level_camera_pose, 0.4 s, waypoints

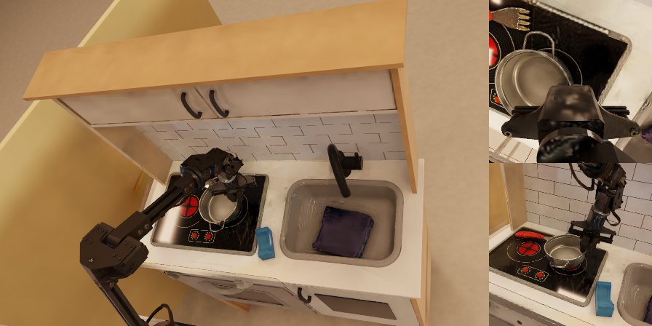R -347 798 417, -20 98 -1, 97 20 14, 5. Camera 914, -33 80 50, 92 38 0
R413700354480598499597520514005

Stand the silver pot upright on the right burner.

R415704354481598497597520516000
